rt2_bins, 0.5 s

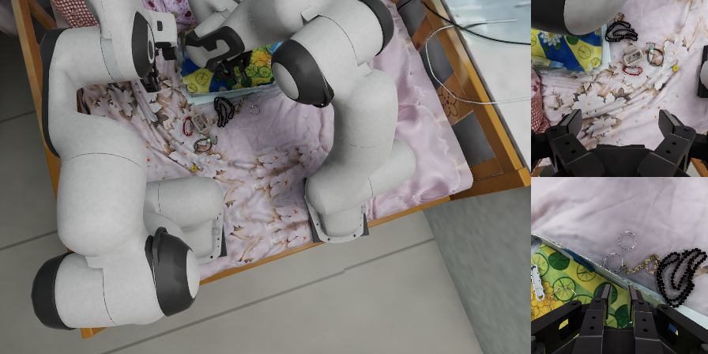R 403 21 89, -31 -19 -93, -47 88 -2, 19. L 335 220 339, -1 2 -100, -100 3 1, 85. Camera -102 9 1214, 15 -2 -99, -14 -99 0

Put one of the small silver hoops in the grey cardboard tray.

0 95 108 114 128 127 130 197 128 128 128 128 128 128 0
